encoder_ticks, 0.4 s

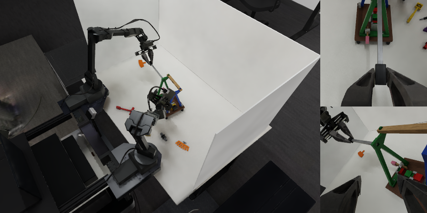R joints 29 -13 66 148 38 -126, 276 -54 234, 61 73 -31, 51 -66 -55, 54. L joints 8 17 8 -44 83 118, 394 210 217, -10 -70 -71, -99 13 1, 15. Camera -222 -696 1231, 36 46 -81, 79 -61 0
2376,1902,2795,3735,2479,613,54,2138,2244,2136,1553,2991,3391,15

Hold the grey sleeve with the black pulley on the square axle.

2314,1893,2787,3425,2416,734,33,2138,2244,2136,1552,2991,3391,0
